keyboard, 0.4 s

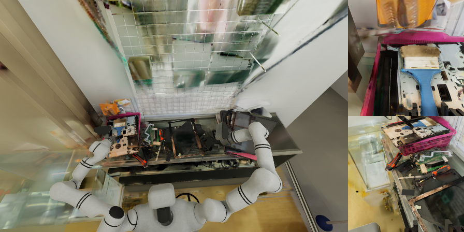R 153 789 402, -66 73 17, 25 0 97, 48. L -435 896 537, -12 74 66, 99 0 17, 45. Camera 1022, -2 78 63, 100 3 0

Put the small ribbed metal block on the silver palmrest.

L> d1 r10 z3
